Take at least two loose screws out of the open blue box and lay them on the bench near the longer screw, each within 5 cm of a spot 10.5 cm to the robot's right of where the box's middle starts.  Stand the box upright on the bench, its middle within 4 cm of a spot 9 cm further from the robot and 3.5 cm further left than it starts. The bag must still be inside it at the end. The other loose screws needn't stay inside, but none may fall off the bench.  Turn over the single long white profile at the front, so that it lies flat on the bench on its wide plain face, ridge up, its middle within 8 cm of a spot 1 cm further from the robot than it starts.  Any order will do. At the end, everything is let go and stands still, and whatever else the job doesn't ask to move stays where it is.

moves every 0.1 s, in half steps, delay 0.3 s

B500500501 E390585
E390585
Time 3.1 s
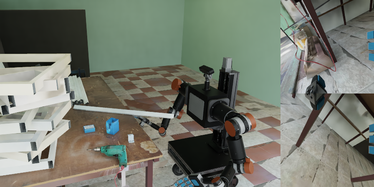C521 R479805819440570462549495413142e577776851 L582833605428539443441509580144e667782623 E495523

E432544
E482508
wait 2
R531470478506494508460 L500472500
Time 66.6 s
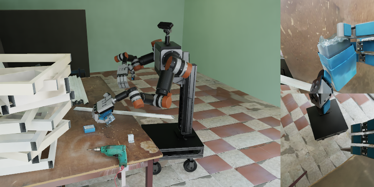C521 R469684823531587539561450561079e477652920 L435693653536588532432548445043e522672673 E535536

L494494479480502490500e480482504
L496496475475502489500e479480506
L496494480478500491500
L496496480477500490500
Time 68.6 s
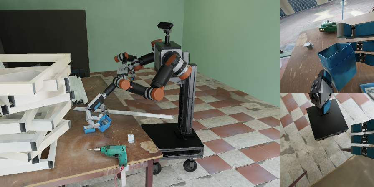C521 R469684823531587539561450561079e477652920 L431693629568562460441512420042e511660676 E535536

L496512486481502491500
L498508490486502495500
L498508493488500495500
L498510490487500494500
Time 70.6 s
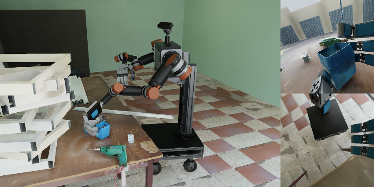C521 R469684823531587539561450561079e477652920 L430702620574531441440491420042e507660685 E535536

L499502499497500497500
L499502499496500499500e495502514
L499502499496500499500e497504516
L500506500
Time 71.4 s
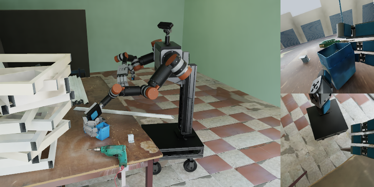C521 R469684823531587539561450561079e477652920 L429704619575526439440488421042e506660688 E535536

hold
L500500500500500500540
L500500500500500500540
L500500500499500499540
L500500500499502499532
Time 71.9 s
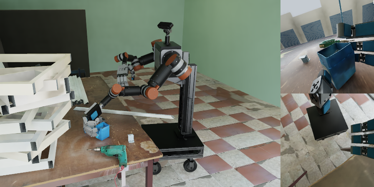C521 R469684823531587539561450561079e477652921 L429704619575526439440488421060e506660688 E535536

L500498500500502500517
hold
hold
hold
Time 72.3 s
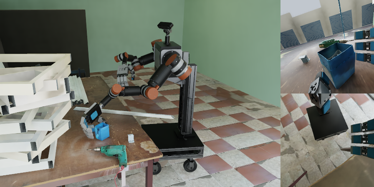C521 R469684823531587539561450561079e477652921 L429704620575526439439488421101e506660688 E535536

hold
L474466520506500508500
L451434540512500516500
L442422547515500519500
L442422547514502518500
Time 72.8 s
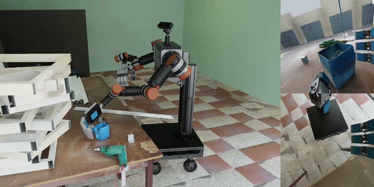C521 R469684823531587539561450561079e477652920 L426699622574531440440488421102e504657689 E535536

L466452526508502509500
L492486506
hold
hold
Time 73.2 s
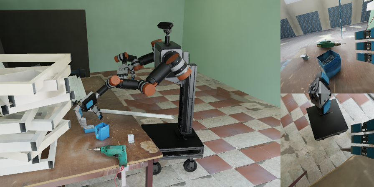C521 R469684823531587539561450561080e477652920 L417687630570542442440489421102e500651691 E535536

hold
hold
hold
hold
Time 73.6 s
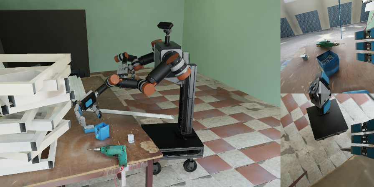C521 R469684823531587539561450561080e477652921 L417687630570542442440489421102e499650692 E535536

hold
hold
hold
hold
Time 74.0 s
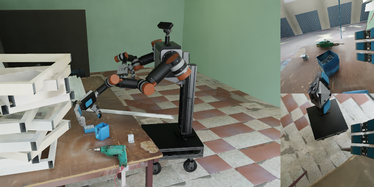C521 R469684823531587539561450561080e477652921 L417687630570542442440489421102e499651692 E535536

hold
hold
hold
hold
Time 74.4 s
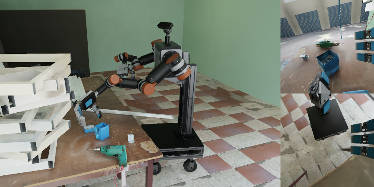C521 R469684823531587539561450561080e477652921 L417687630570542442440489421102e499651692 E535536

done
